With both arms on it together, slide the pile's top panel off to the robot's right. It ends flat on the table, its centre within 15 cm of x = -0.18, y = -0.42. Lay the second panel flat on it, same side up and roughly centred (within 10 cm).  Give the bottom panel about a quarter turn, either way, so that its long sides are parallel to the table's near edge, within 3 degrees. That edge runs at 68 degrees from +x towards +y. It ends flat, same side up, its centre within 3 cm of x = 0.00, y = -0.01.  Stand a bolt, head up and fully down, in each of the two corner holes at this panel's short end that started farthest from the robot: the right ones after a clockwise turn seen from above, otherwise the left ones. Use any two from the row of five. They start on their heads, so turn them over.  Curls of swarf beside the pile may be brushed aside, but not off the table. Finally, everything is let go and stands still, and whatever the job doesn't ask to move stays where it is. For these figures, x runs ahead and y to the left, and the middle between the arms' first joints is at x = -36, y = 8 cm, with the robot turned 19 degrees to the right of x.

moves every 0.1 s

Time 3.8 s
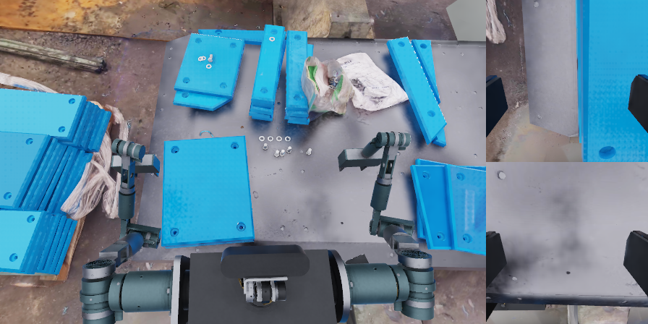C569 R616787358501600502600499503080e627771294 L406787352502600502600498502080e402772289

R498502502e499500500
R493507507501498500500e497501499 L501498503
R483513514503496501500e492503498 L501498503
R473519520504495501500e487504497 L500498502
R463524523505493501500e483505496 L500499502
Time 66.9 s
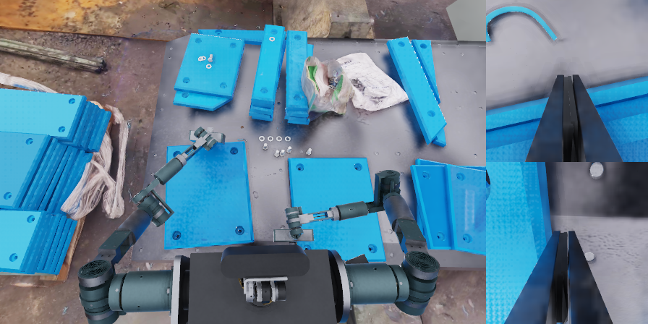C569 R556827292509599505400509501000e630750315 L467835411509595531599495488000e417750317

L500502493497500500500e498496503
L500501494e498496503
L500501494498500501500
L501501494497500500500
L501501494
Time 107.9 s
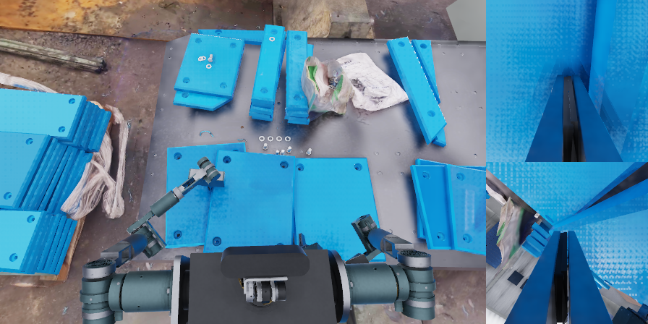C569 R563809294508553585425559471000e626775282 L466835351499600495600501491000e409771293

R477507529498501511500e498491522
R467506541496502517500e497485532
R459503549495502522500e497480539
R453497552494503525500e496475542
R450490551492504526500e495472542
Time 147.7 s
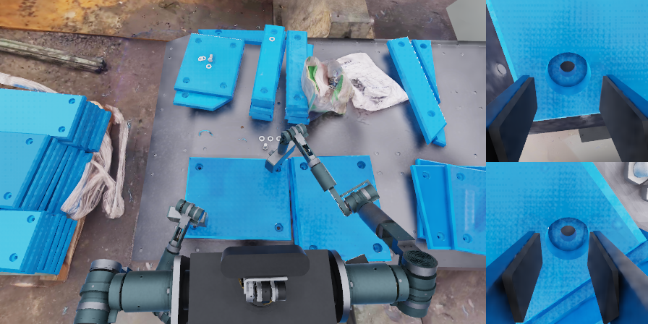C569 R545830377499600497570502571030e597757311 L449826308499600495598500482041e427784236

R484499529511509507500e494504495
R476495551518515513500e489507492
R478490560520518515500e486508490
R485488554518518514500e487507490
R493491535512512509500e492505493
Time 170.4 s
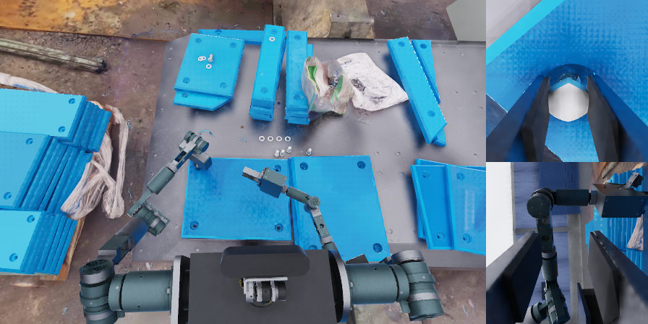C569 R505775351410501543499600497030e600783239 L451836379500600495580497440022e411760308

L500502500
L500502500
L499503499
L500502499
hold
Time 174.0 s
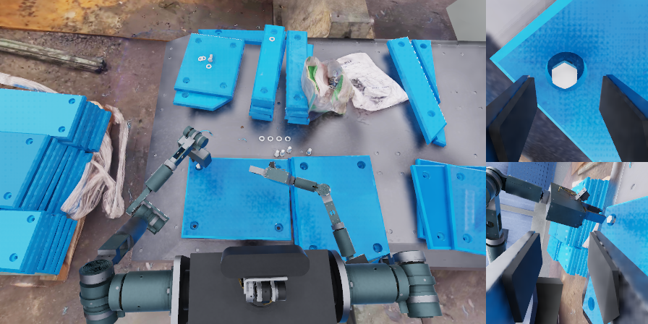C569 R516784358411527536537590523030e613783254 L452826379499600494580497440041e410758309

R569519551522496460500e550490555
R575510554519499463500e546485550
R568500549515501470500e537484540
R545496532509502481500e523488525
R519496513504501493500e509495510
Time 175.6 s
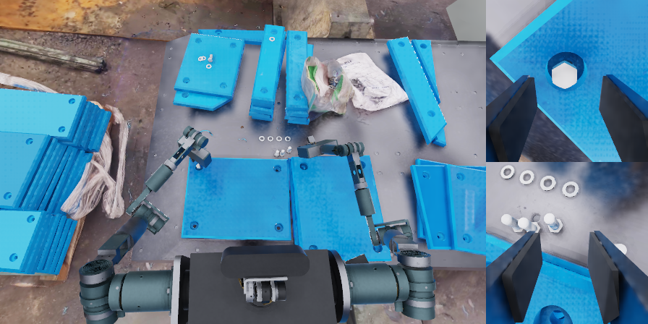C569 R579819395474587541593512534030e628774287 L452826379499600494580497440041e410758309

R550529508491502482500e494492519
R530516503494501489500e496495512
R511505502498500496500e499498505
hold
hold
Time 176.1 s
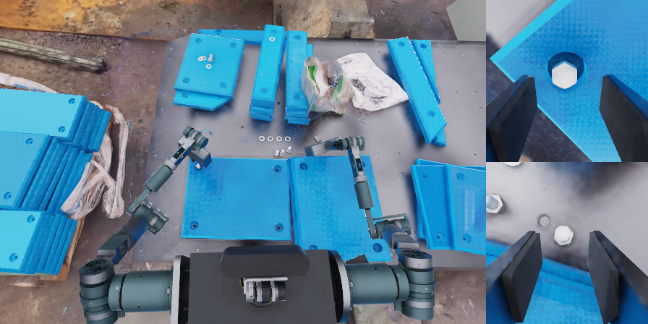C569 R590825397487593535595501532030e626772292 L452826379499600494580497440041e410758309

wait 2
R499505501 L502498497501502496500
R499512501 L505497494501505491500
R498514501 L505497492500506490500
R498509501 L503498495500503494500
R498509501 L503498496500503494500
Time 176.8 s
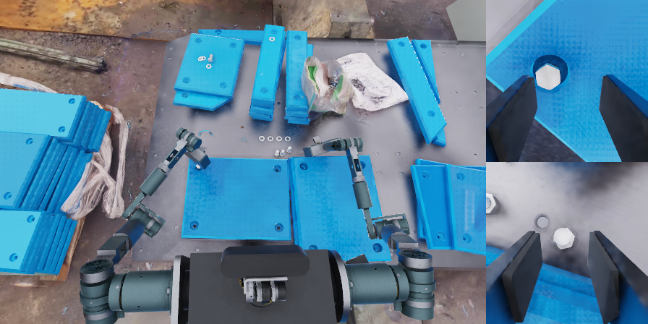C569 R589830398487593535595502532030e625772292 L455824377512599495574488434041e406761306

R498512502 L506497494500505491500
R498514502 L506497493500506490500
R499509501 L503498496500503494500
R499508501 L504496495501504492500
R498511503 L507493492502506488500
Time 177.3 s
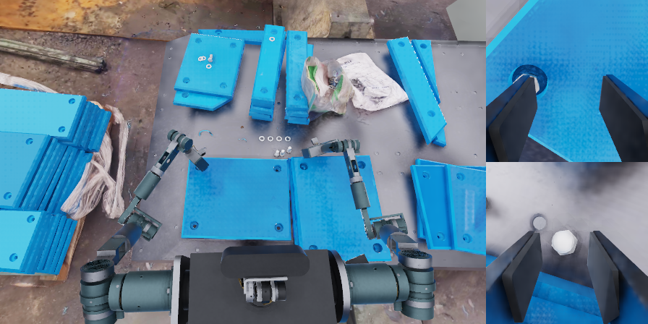C569 R589836399487593535595502532030e623772292 L458822374529596495565477427041e402764302

R499508503 L503496494501504492500
R499507503 L504496494501504492500
R498510504 L507492493502506488500
R499508502 L504495495501504492500
R499503501500500500494 L504494495502503493500
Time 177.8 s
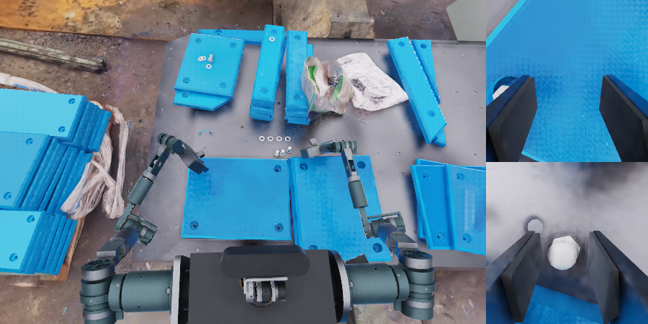C569 R588840400487593535595502532028e622772293 L461819371544590494554469422041e398767297

R500500500500500500494 L507491493503504490500
R500500500500500500488 L504494494502503492500
R500500500500500500488 L504494495503503492500
R500500500500500500491 L506491494504505490500
R500500500500500500492 L504493494502504492500
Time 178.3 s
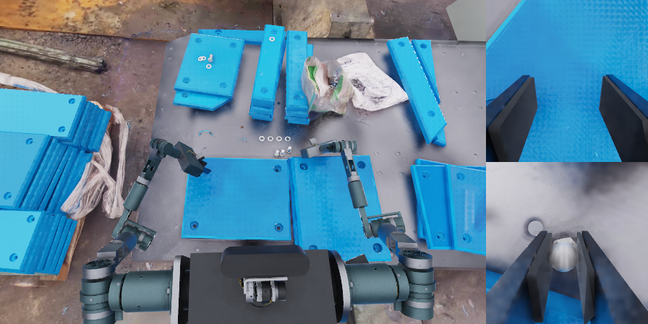C569 R588840401487593535595502532015e622772293 L464815368558581495542465416041e396770291

R500500500500500500495 L504493495502503492500
R500500500500500500495 L506491494504504490500
R500500500500500500504 L504493494503503492500
L504493494502503492500
L506491493503504490500
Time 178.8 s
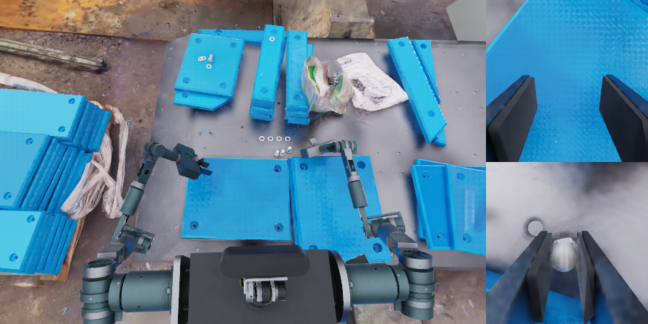C569 R588840401487593535595502532015e622772293 L467810365570571496530464412041e395772287

L504494495503503492500
L504493495503503492500
L506491493503505490500
L505493495502503492500
R500495500 L504493496503502492500
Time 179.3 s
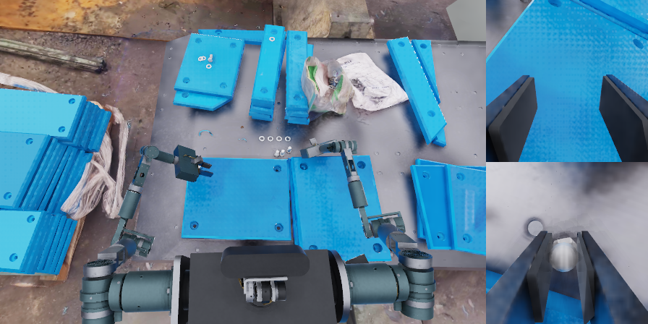C569 R588840401487593535595502532015e622772293 L470806362580559494519466408041e394773283

R500490501 L505490494505502491500
R500488501 L506489494505502491500
R500487501 L506489493504502490500
R500487501 L505489494504502490500
R500487501 L505489494505502490500
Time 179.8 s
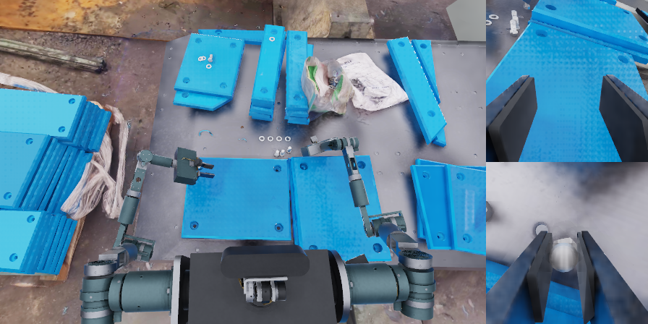C569 R588833401487593535595501532015e622771294 L473800359590544496510472405041e396776278

R501487501 L506489494505502490500
R501487501 L506489493505503490500
R500488501 L506489493504503490500
R498487500500501504500 L505490494504501491500
R497486499499502508500 L505489495505500492500
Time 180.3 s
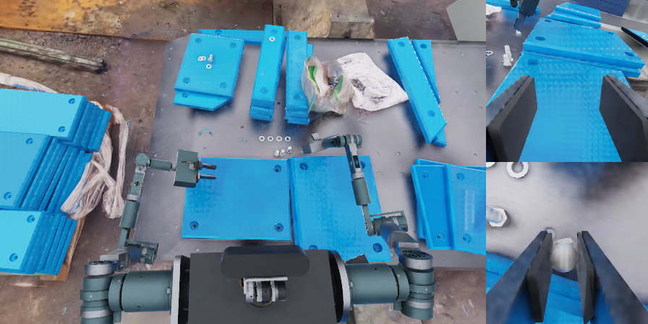C569 R587826401483592535595505532015e624771294 L476794356596528496502480402041e398778275

R497487499499502508500 L505489495505500491500
R498490499499501506500 L504492496503500493500
R498490499499502506500 L504492496503500494500
R497488499499502508500 L505490495504501492500
R496487498499502508500 L505489494505501491500
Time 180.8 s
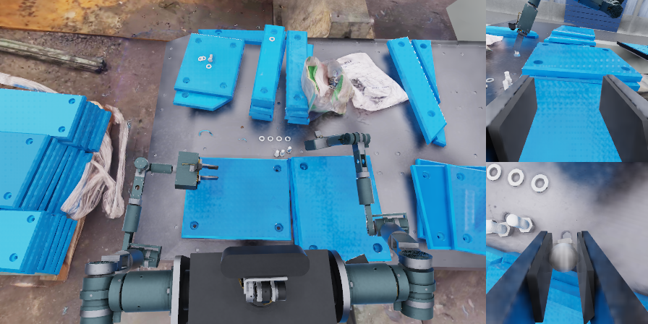C569 R585820400472590533594519528015e624771294 L479788353599514497498488401041e402779271

R498490499499502506500 L503492496504500494500
R497490499499502506500 L504492496503500494500
R497487499499502508500 L505490495504500492500
R496486499499502509500 L505489495505500491500
R498491499500501506500 L504492496503500494500
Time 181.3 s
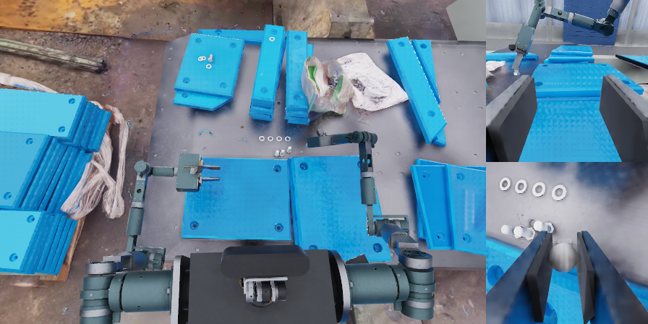C569 R583814400461586533591532525015e625771294 L481783351600501497497496400041e405781268

R500496499 L502497498
hold
hold
hold
R488503496500500503500e496503497
R458509483499498510500e487510486
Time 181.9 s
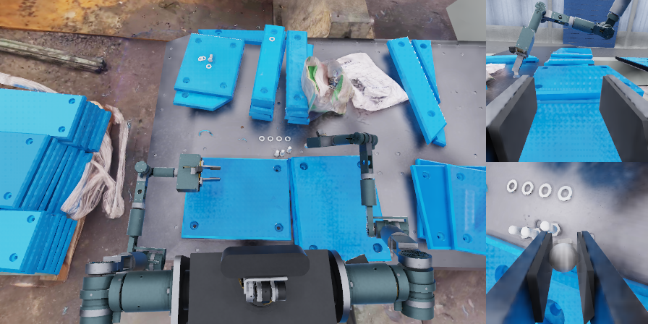C569 R579814398456584533589537525015e623773290 L481783351600500497497496400041e406781268

R421512465499496519500e475518471
R392507448498496527500e464524455
R378495434496498534500e455523443
R378477430494502540500e450518434
R392460433491507542500e448510430
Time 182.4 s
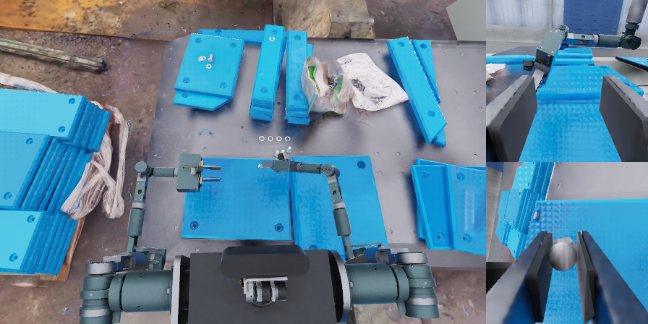C569 R523808368416547528553582522015e604782265 L481783351600500497497496400041e406781268

R414447444489510540500e450502431
R439443458488512537500e454494437
R462448472488513532500e460489446
R480460483490511524500e470488459
R492476492494507514500e482492476
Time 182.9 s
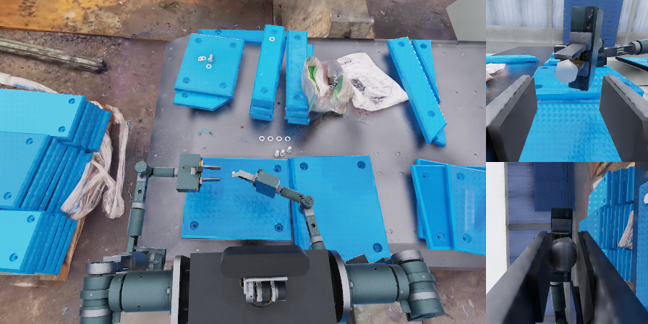C569 R500782351409503542502600498015e585779238 L481783351600500497497496400041e406781268

R497492497498502505500e493496491
hold
hold
hold
hold
L506499499503500500500
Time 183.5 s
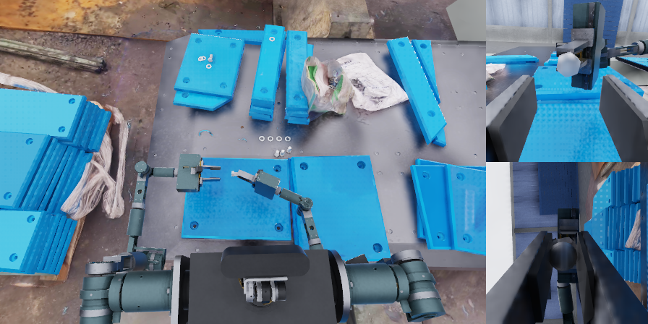C569 R500781351410501543499600497015e584779236 L482783351600500497497497400041e406781268

L512499499507500499500
Re520506503 L513499499508500499500
Re525508504 L512499499506500500500
R500501498 L512499499506500500500
L513499499507501499500
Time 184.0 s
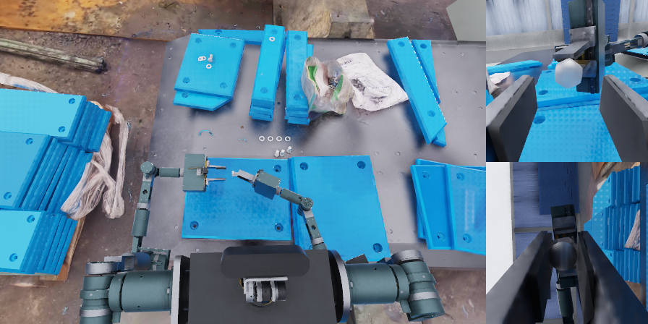C569 R500781351410501543500600497015e590780237 L488782351600500497497510401041e410781268

L514499499507501499500
Re516504504 L512499500505500500500
Re519505505 L510499499
L509499499e496500500
L510499500e494500501
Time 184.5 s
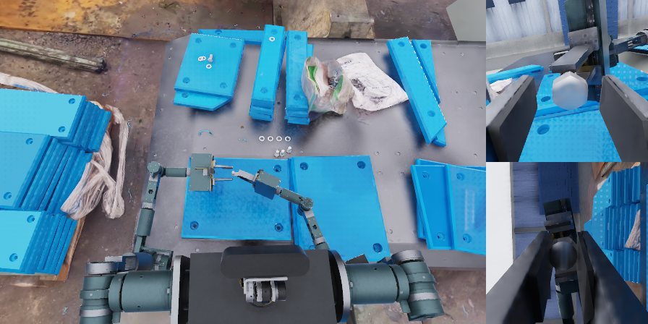C569 R500781351410501543500600497015e594782239 L494781351600499497497516401041e412781268

L509501499
Re507501501 L505500499500500500494
Re507501501 L501500500500500500494
L500501500500500500488
L500500500500500500488
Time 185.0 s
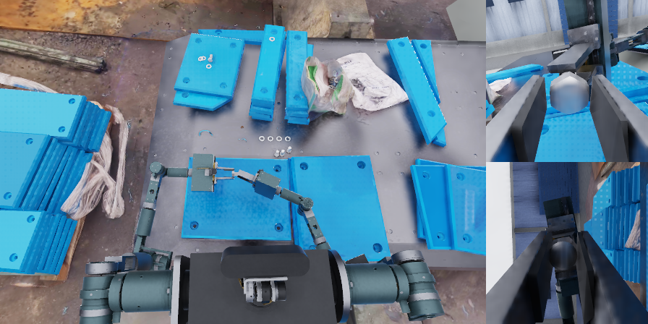C569 R500781351410501543500600497015e595782239 L495782350600500497497516401026e411781268

L500500500500500500488
L500500500500500500488
L500500500500500500489
L500500500500500500494
L500500500500500500494
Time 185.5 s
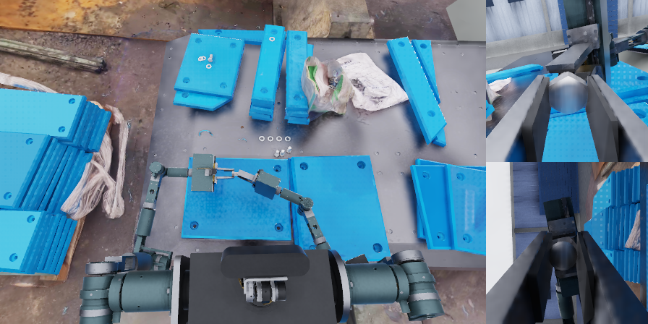C569 R500781351410501543500600497015e595782239 L495782350600500497497516401022e411781268

R500500500500500500516 L500500500500500500494
R500500500500500500516 L500500500500500500504
R500500500500500500507
hold
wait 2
R503499500 L497499500
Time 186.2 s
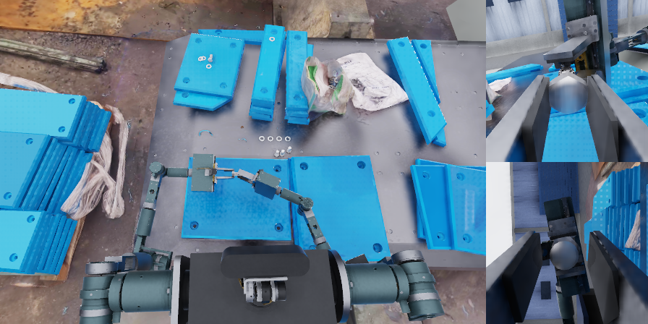C569 R500781351410501543499600497030e596782239 L495782350600500497497516401022e411781268

R507498500 L494498501
R508498500 L492498501
R507499500 L493498501
R505499500 L494498501
R505494500e510501501 L495494501e491499500
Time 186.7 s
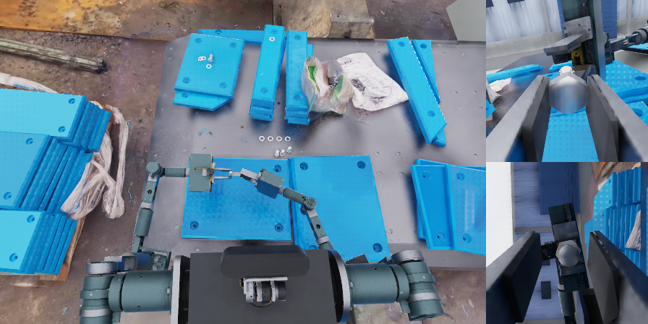C569 R503780351410501543499600497030e598782239 L493781350600499497497516401022e410781268

R506489500e511502501 L495489501e491499501
R506488500 L494487500
R504489500 L496489500
R502494500 L498495500
hold
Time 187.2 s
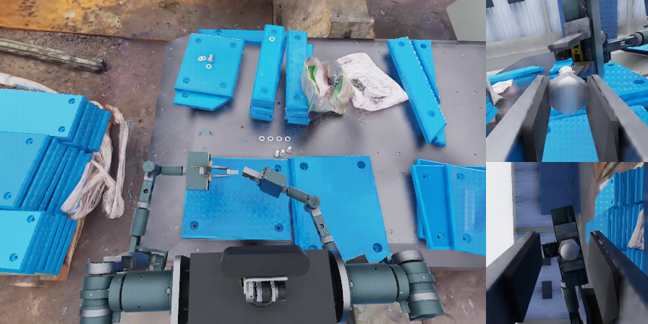C569 R505775351410500543499600497030e601783240 L491776350600499497497516401022e407781269

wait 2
L501501499e500500500
L502504495498502502500e500500500
L504509489496504505500e500500501
L505513485494505508500e499500500
L506517480493507510500e499500500
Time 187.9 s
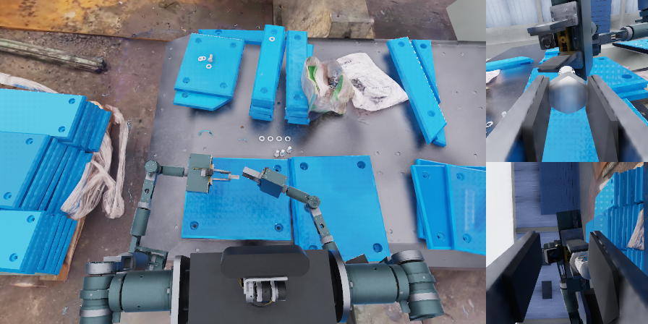C569 R505775351410500543499600497030e601783240 L492781346599508490490508401022e407781269

L505521476492508512500e499500500
L504524473490508515500e499500499
L502527470489507518500e498500499
L498529469488506520500e498501499
L495531469488506522500e498500500
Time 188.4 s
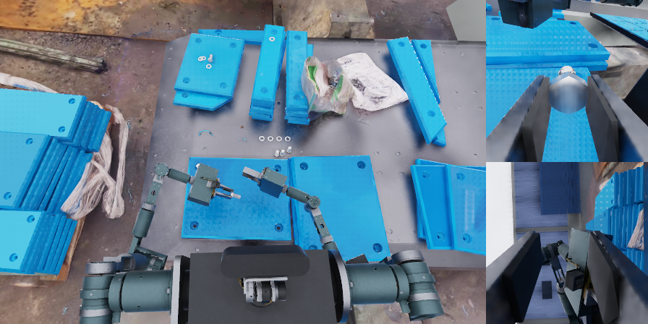C569 R505775351410500543499600497030e601783240 L493795330590535473478482404022e406781269

L491531470488505524500e499500501
L487530472489503526500e499500500
L483528474490500527500e498500500
L480527476491498528500e498500499
L477525479492496528500e499500500
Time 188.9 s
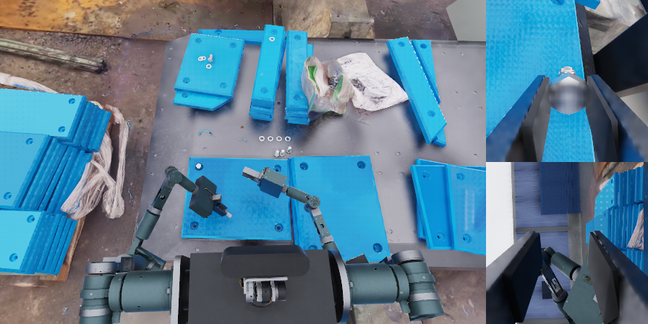C569 R505775351410500543499600497030e601783240 L484811316563567461495454412022e405781269

L475521483494494528500e499500500
L472517487496492529500e499500501
L472513490498491528500e500500501
L472510492500489526500e500500500
L472506494501487525500e499501499
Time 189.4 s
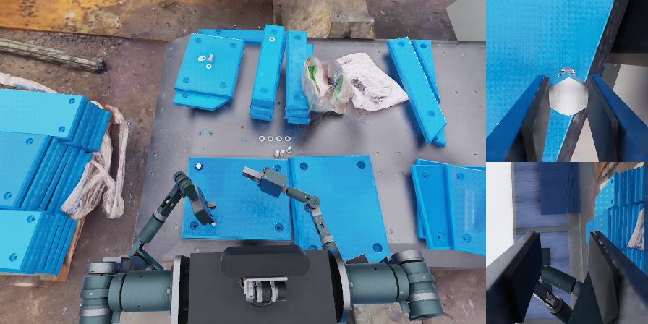C569 R505775351410500543499600497030e601783240 L468819310528589464536456418022e405781269

L473503497502487523500e499500500
L476500499504487521500e499500500
L477498499505486519500e499501499
L480496499506487516500e499501498
L482495500506488514500e499501498
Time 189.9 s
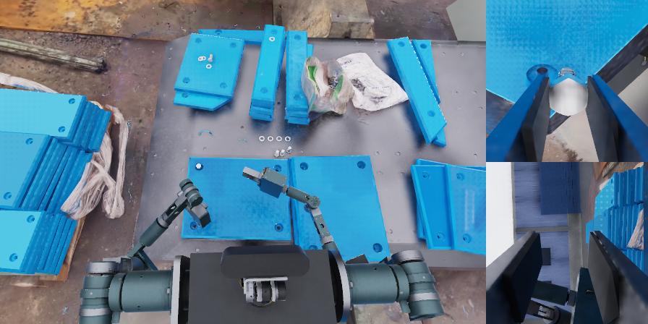C569 R505775351410500543499600497030e601783240 L456818309501597475568481429022e404782269

L484494500506489512500e500500499
L488494500505490510500e500500499
L491495500504492507500e500500500
L493496500503495505500e499500500
L496498500502497503500e500500500
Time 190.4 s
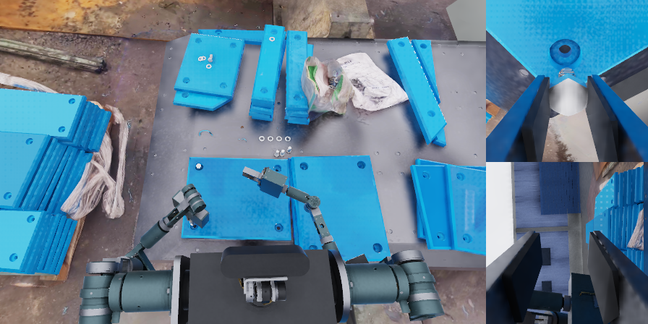C569 R505775351410500543499600497030e601783240 L450815309490598481579497439022e404782268

Le500500499
hold
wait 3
L500504500
L500507500501500499500
L499507499
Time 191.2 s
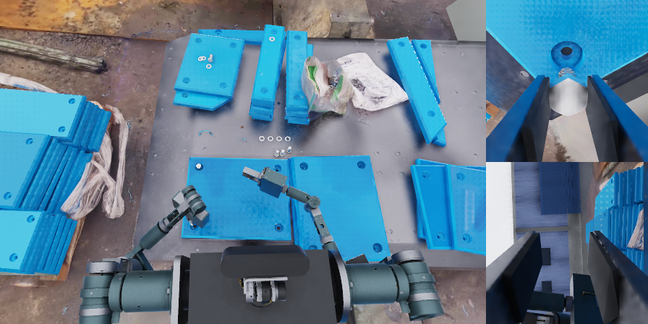C569 R505775351410500543499600497030e601783240 L450817309490598483580498440022e404782267

L499507499501500499500
L500506500
L500505499501500499500e502502491
L500505500e503503490
L500505499
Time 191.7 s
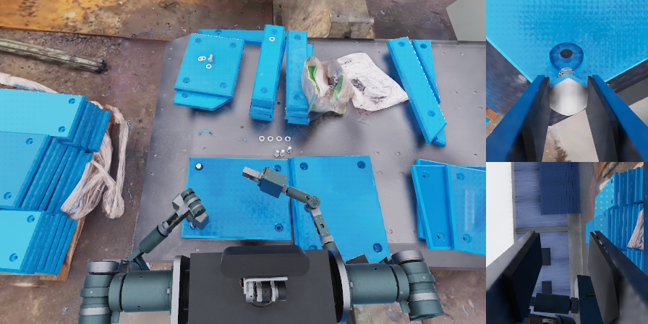C569 R505775351410500543499600497030e601783240 L450820308491598484580497440022e403783264

L500504499501500500500
L500504499
L500504499
L500503500501500499500
L500503500
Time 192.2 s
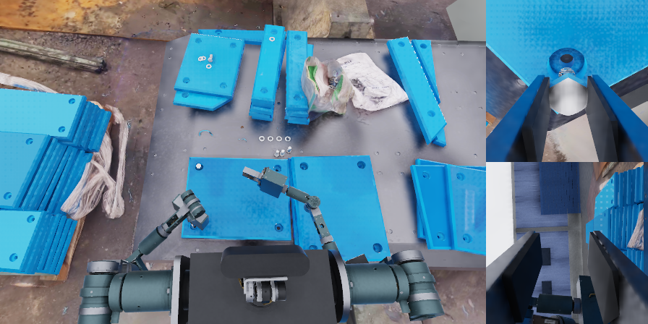C569 R505775351410500543499600497030e601783240 L450822309492599486580498440022e402783262

L499502500e504502494
L500502500e505502494
L501503499
L500503500
L500502500
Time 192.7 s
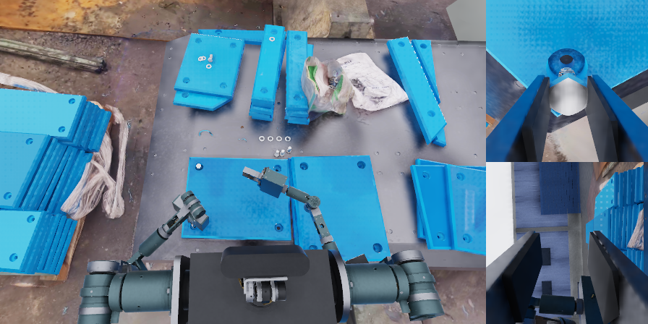C569 R505775351410500543499600497030e601783240 L450823309492599486580498440022e403783260

L500502500501500499500
L500502500
L499503499
L500503500
Le504501495
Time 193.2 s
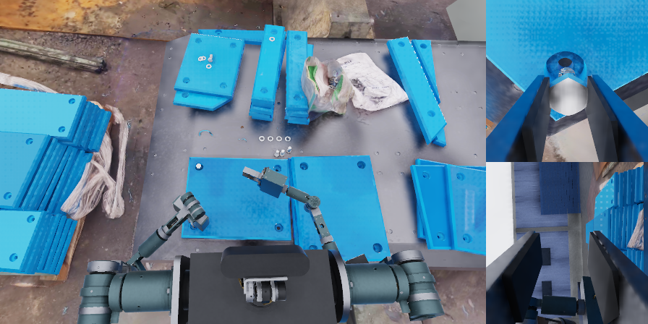C569 R505775351410500543499600497030e601783240 L450825309493599487580498440022e402783259

Le505501495
hold
hold
hold
L500503500501500499500
L500506499502500499500
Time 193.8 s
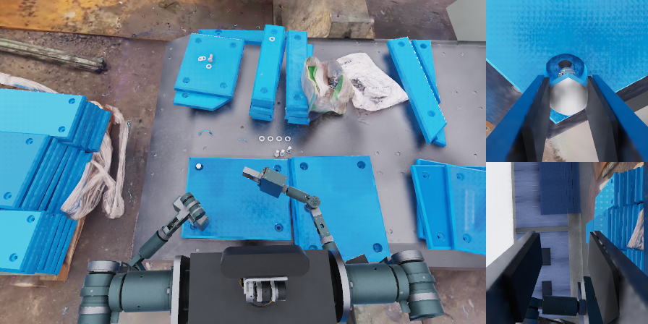C569 R505775351410500543499600497030e601783240 L450825309494599488580498440022e403784258

L499507498502500499500
L499507498
L499504499501500499500
L500504500
L500505499
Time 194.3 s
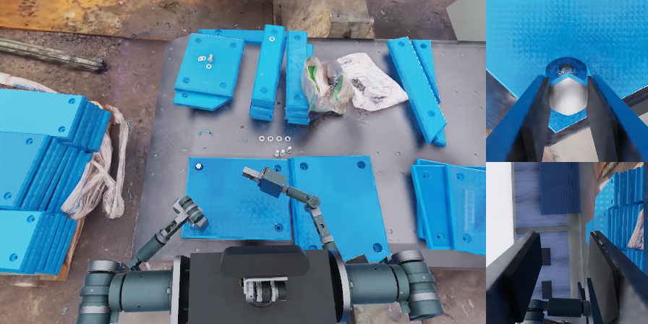C569 R505775351410500543499600497030e601783240 L450828308496599490580498440022e401784255

L499504499
L499504500501501499500
L500504500e502501493
L499503499e504501493
L501503499
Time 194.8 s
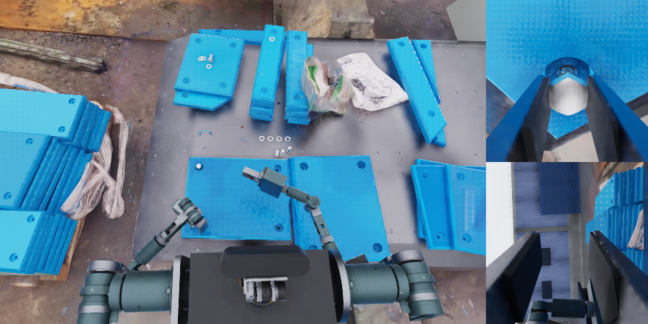C569 R505775351410500543499600497030e601783240 L450830308496600491579498439022e400784253

L500503499
L500502499
L500502500
L500503500501500500500
L499503500
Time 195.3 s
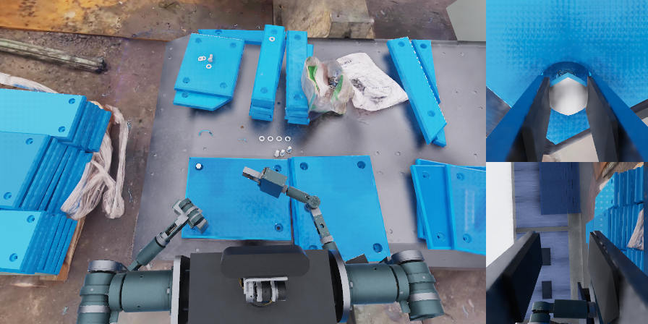C569 R505775351410500543499600497030e601783240 L450832308497600492580498439022e400784252

L500502499
L500502500
L500502500500500499500
L500502500e502501493
L499503499e503501493
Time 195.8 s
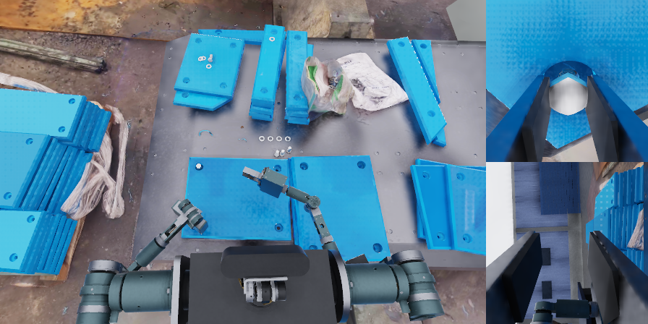C569 R505775351410500543499600497030e601783240 L449833308497600492579498439022e400784250

L500502499
hold
hold
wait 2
L500500500501500500519
L500500500501500500519
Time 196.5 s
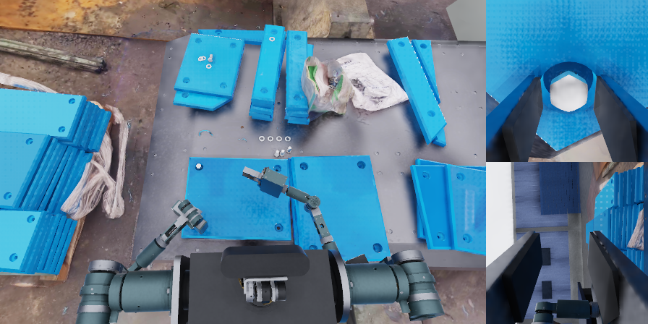C569 R505775351410500543499600497030e601783240 L449833308497600493580498439037e400784250

L500500500500500500507
hold
hold
hold
L500494500
L500489500
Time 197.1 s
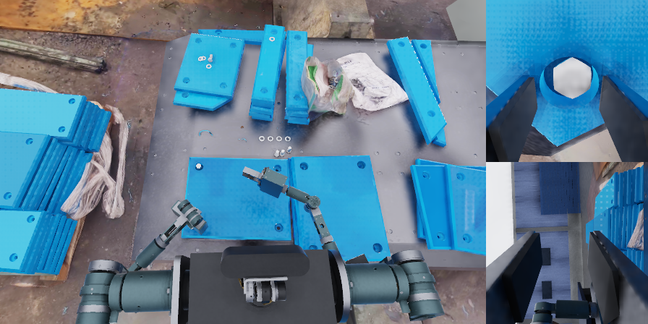C569 R505775351410500543499600497030e601783240 L449832307497600493580498439041e401784250

L501486501
L501488501
L501490505
L501491510
L501490512
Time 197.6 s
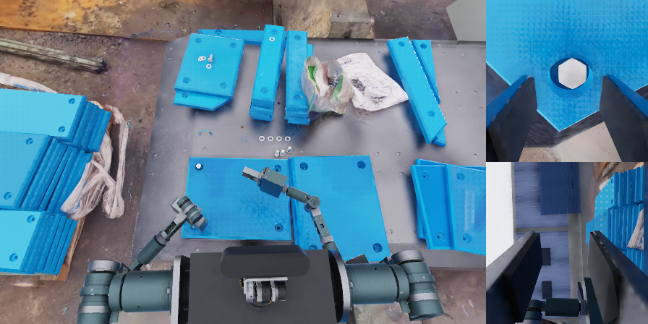C569 R505775351410500543499600497030e601783240 L450826310497600493579498439041e403784253

L500490512
L501491512e511500508
L501495507e510501502
L501495506
L500492509
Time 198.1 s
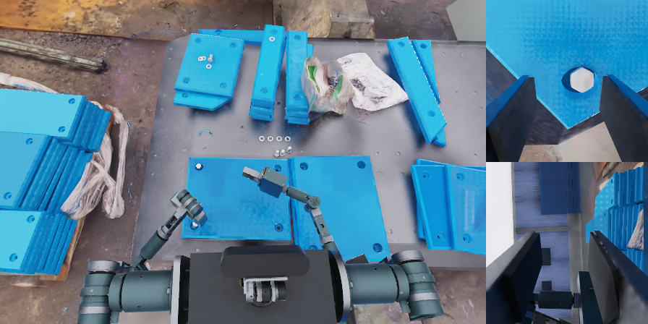C569 R505775351410500543499600497030e601783240 L450822314497600493579498439041e406784257

L501490512
L501491512
L501491512
L500494507
L500498502
